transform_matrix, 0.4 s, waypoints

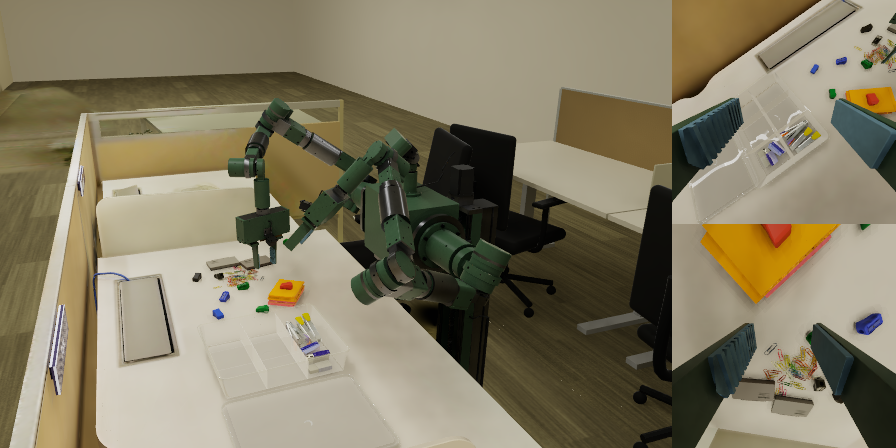R 490 -109 87, 0 -1 -100, 96 29 -1, 50. L 493 200 267, 61 -23 -76, -55 -81 -20, 82. Base. Head -18 46. Camera 902 1462 791, -35 -87 -34, -93 38 0
right matrix: -0.292 0.956 -0.004 0.490 0.956 0.292 -0.012 -0.109 -0.010 -0.008 -1.000 0.087; gripper: 0.050
left matrix: 0.567 -0.548 0.614 0.493 -0.539 -0.811 -0.226 0.200 0.622 -0.203 -0.756 0.267; gripper: 0.082
base: 0.000 0.000 0.000
head: -0.312 0.803

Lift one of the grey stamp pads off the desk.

right matrix: 0.196 0.981 -0.007 0.513 0.981 -0.196 -0.012 -0.165 -0.013 -0.005 -1.000 0.088; gripper: 0.059
left matrix: 0.505 -0.584 0.635 0.467 -0.468 -0.804 -0.367 0.094 0.725 -0.112 -0.679 0.261; gripper: 0.077
head: -0.312 0.801
